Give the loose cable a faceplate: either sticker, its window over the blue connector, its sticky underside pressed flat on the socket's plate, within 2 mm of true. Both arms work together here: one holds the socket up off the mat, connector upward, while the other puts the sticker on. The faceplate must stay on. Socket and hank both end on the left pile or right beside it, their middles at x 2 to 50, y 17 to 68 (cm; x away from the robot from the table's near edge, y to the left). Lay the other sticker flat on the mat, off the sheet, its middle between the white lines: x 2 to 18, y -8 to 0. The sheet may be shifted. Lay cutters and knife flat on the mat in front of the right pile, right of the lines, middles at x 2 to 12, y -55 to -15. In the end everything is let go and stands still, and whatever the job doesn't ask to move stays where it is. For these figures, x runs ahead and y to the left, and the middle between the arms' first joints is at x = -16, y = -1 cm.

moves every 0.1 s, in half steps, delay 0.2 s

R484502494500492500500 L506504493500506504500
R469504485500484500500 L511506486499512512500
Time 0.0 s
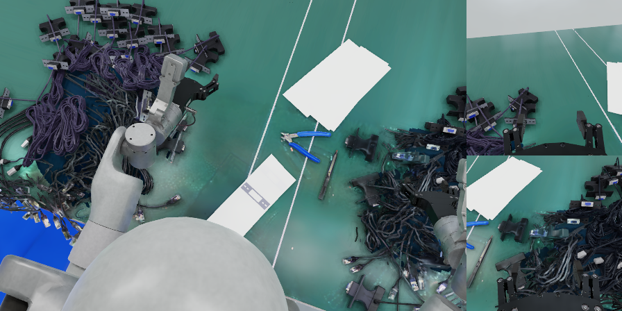C569 R602718317509561579599499489071e552707205 L480718390543529585589499455071e422709261

R453508472497476499490 L518510477497520519500
R444510466497470499490 L524512470498524520500
R438510464497468499486 L526512469499526522494
R440512463497468499491 L528512468497526523494
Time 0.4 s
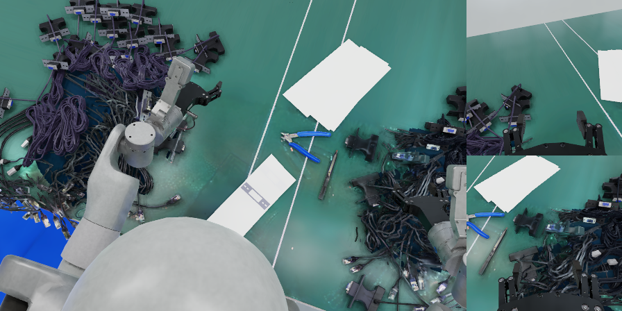C569 R592719313495561579600499507063e554705199 L484720385550536579583508444071e418708263

R463508475497480499495 L516504482498516516495
R463510475497482499492 L516504482500518515500
R443508470499472498493e527472451 L523512473498524520500
R462508477499480498495e532472458 L514508481497516514500
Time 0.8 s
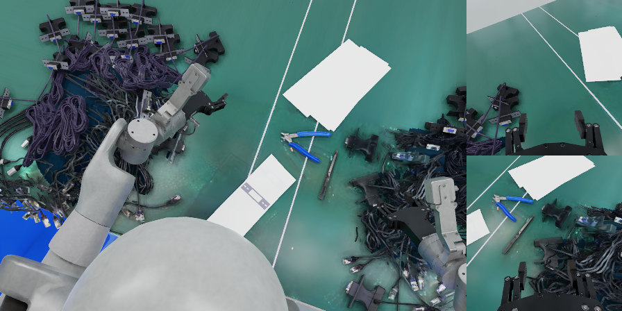C569 R582721308481562576597499525053e556702191 L488722380556545570571517432065e411705268

R462512473497480497492 L515504480497516514495
R443510468497470499493 L522512471498524520495
R459508476497480499495 L516504482500516515500
R462508477497480499493e534468472 L516506482500516515500
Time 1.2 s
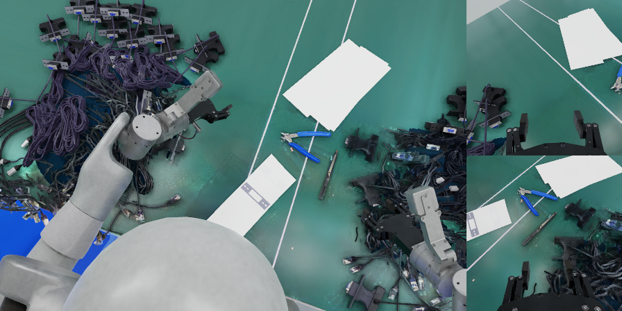C569 R571722302467563571590499543043e562697184 L492725375559554560556525421061e406702274

R441508471498472501493e545460467 L525510472498524520500
R437516462497468497490 L526512469498528525494
R436514464497466499493 L526512469498528525494
R435512467497468499490e542464486 L524514470498528525494
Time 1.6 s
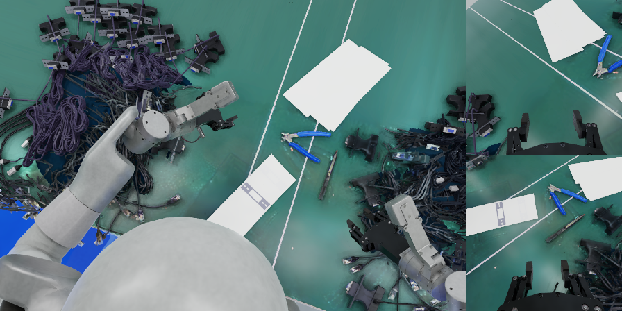C569 R560724296454563563580499560034e568691179 L497728368560564548538531413057e403697282

R437512471497472499493e547460488 L524514470498528525500
R436516473497474497490 L523514473498526525495
R436516482497476499493 L525512472498526525500
R433518497500482500491e526492515 L524512470498528525495
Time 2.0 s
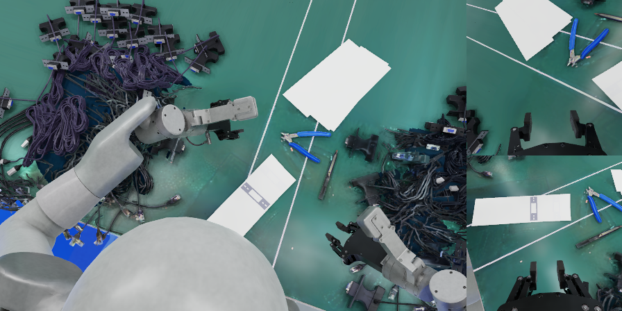C569 R548726292444564553568499573024e573687178 L502730362556574536516533407052e403692291

R432520510500488500494e521498519 L525512472498528525500
R435524515500492500493 L522514475497526523495
R437524525502496499495 L526510474498524520500
R454514520 L518506481499516513500
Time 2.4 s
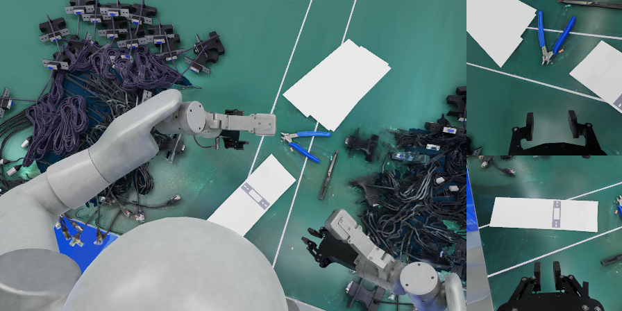C569 R533732293440565547561499579014e576687182 L507734355547586522489531405046e408685302

R454514520 L520506480498518516500
R446522526 L521514473496522521500
R458514518 L519504483499516513500
R459514520501500502495 L519506483499518513495
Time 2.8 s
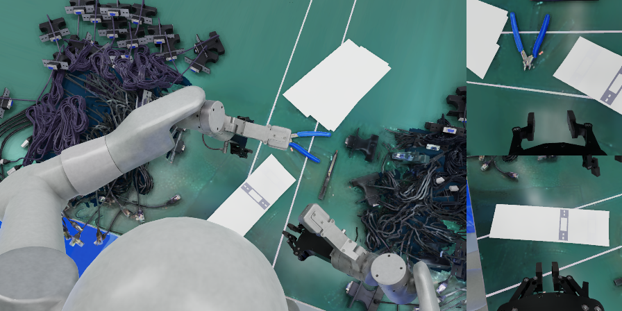C569 R524735297440565547561499580013e573692186 L511736350538591515473527408045e414681309

R448526525500502500495 L521512473498524520495
R457514517 L518506481499516513500e530462533
R460512518 L519506483499516513500e532456534
R453524523 L515512480500524524500
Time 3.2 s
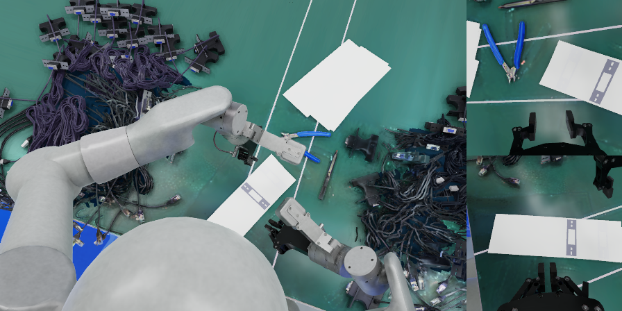C569 R516739301440565547561499579006e569697191 L514738345530595509458521412041e422675315

R446528521 L528512468498528525494
R453530518 L528512470497528523494
R461528515499500503494 L527514471497528523494e576450524
R467524514499498503494 L527514473499526522500e578446518
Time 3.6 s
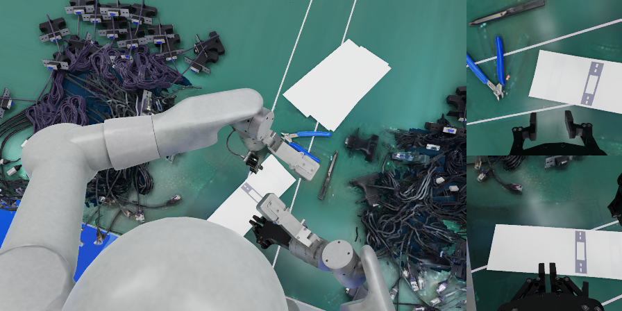C569 R508745304440565547561499579006e565700195 L518741340516599503441512420036e432669320

R481514511 L515506494504516514500
R490508507 L508514492500510509500
R493508503 L505522491500508509500
R492508501 L509522490500508509500e534478503
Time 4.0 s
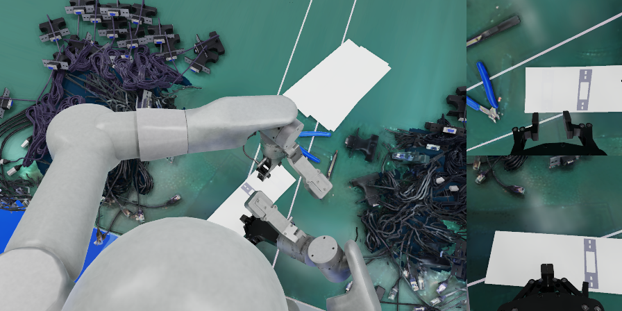C569 R503749306439564546561500579000e562702197 L522744336504600500430503429033e444662322

R493506503 L507518490499506507500e530470504
R495504502 L502512505
R495504502 L501512502
R495504502 L500514500
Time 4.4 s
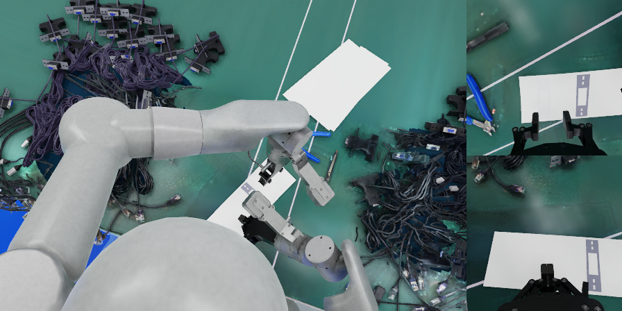C569 R502750306439564546561500579000e562703198 L523747334501600500427500431033e448660322

R495504502 L501516497e510484502
R495504502 L501516497e512480503
R496502502 L499506507503504501500
hold
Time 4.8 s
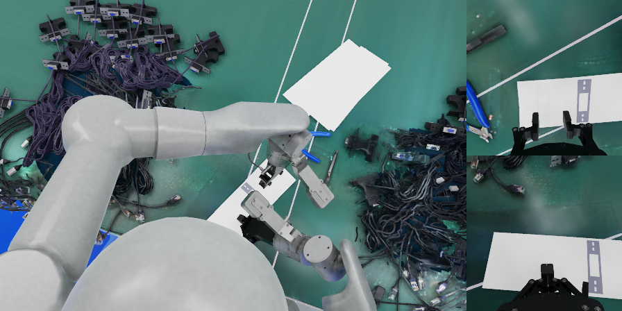C569 R502751306439564546561500579000e561703198 L523750334501600499427500432033e449659322

hold
hold
hold
hold
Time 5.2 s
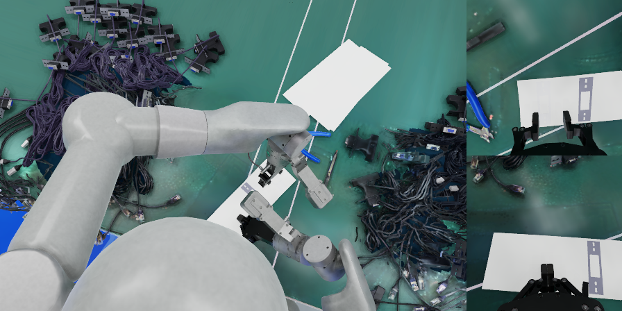C569 R501751307439564546561500580000e561703198 L523750334501600500426500432033e450658322

hold
R497504503 L503504501
R496508506500502500500 L503508503
R497508508 L501512502
R498506505 L500510500
R499508507 L500510500e511490500
R499510507 L501512502500502500500e513488501
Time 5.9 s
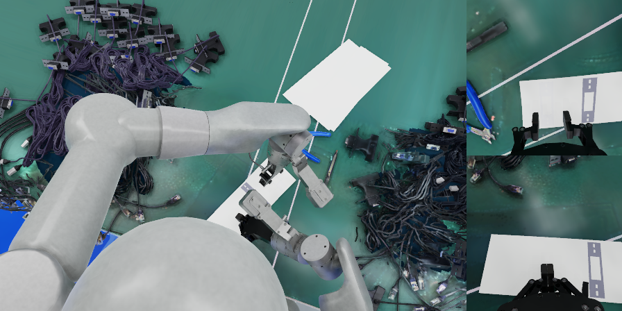C569 R501753308439564547561500579000e560704199 L524752334501600499426500432033e451658322

R497510508500502500500 L500510509
R498506505 L501506502
R497506503 L502508499
R500508504 L500512500
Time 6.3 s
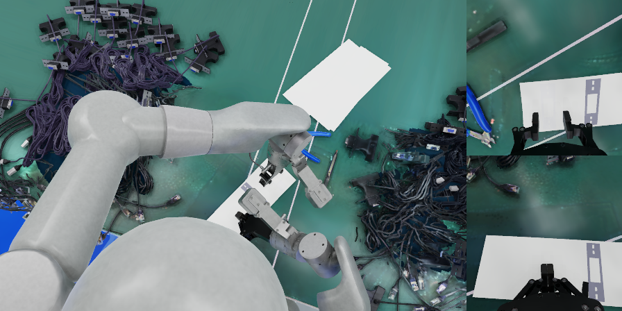C569 R500754309440564547562500579000e559704200 L524753335501600500426500433033e452657322

R498510505 L500512500
R498510505 L500512500501502502500
R497510503 L500514500
R499510503 L499514498
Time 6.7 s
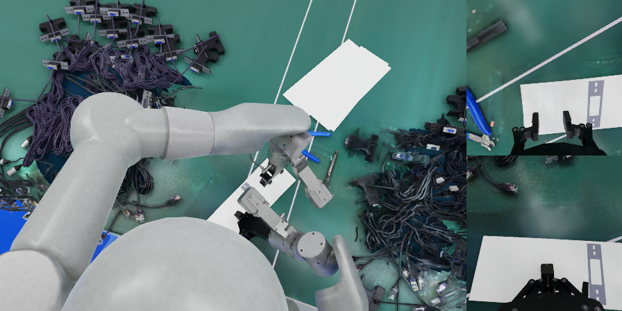C569 R500756310440564547562500579000e559705201 L524755336500600500425500433033e453658321

R501510502500502500500 L499514498
R501512502 L499514498e508498499
R499512498 L499512498e506496499
R499510498 L499504503
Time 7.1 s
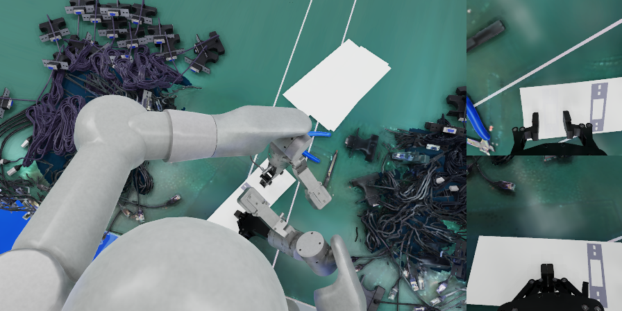C569 R500758311440564548563500578000e558705201 L524758335500600500425500434033e455659321

R499508498
R499508498
R499508498
R500500500
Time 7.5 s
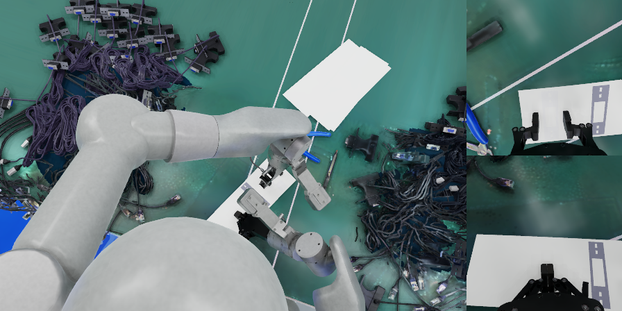C569 R500759311440564548562500578000e558705202 L524759336500600500425500434033e455658320

hold
hold
hold
R500502500
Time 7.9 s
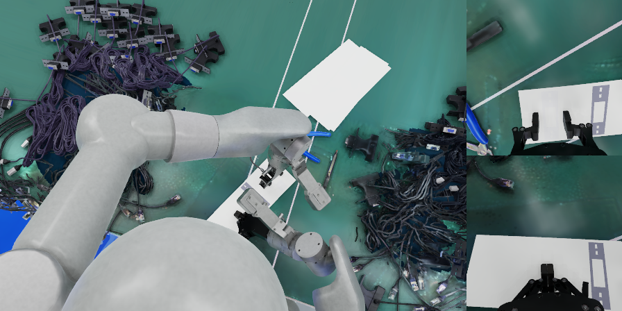C569 R500759311440564548563500578000e558705202 L524759336500600500425500434033e455658320

R500504500
R500504500
R500504500
R500504500
R500504500
R501504497
R501504497
R501504497
R499504498
R499504498 L500502500
R501504497 L499504503
R501504497 L498506501
R501504497 L500506500
R501504497 L499506498
R501504497 L500506500
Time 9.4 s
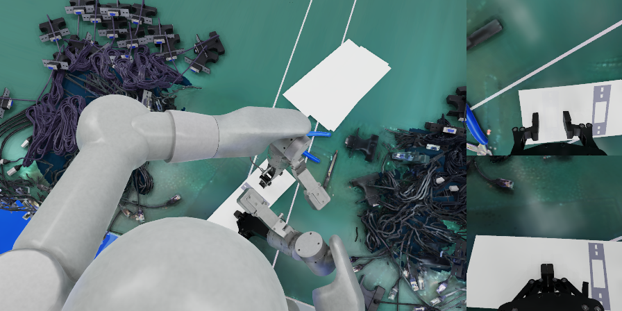C569 R500759311440564548563500578000e558705202 L524759336500600500425500434033e455659320

R501504497 L500506500
R501504497 L500506500
R501504497 L500500500
R501504497
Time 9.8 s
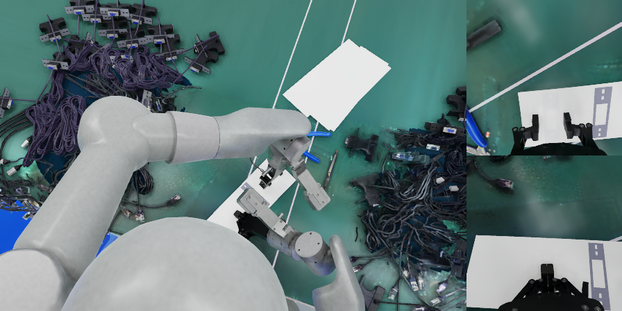C569 R500759311440564548563500578000e558705202 L524760336500600500425500434033e456659320

R501504497 L500498500
R501504497
R501504497 L500502500
L498506501
L498506501500500500489
L498504501500500500489
L498506501500500500479
L498506501500500500484
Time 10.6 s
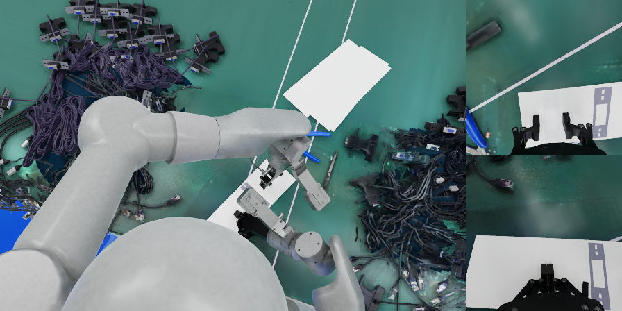C569 R500759311440564548563500578000e558705202 L524760336500600500425500434026e456659320

L498502501500500500489
L498502501500500500489
R501504497 L498488501500500500489
R501504497 L498472501
R501504497 L498452501
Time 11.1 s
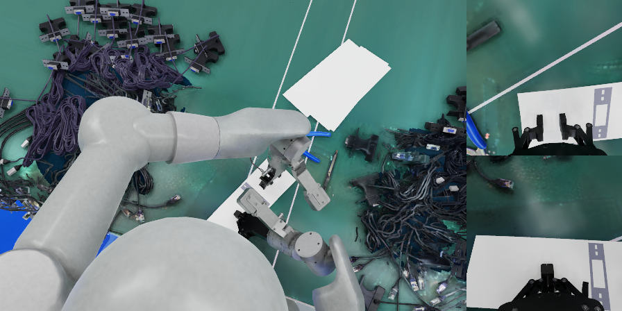C569 R500759311440564548563500578000e558705202 L524759336500600500425500434022e455658321

L501442502
L502462504
L502486504
L498500501
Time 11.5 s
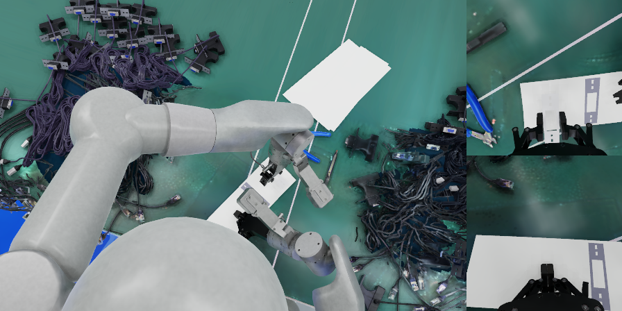C569 R500759311440564548563500578000e558705202 L524751336500600500425500434022e454655322

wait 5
R511484495500500500514 L498494501
R520466491500500500507 L498490501
R538452483498500496509 L499486503
R547448477497498493505 L501484502
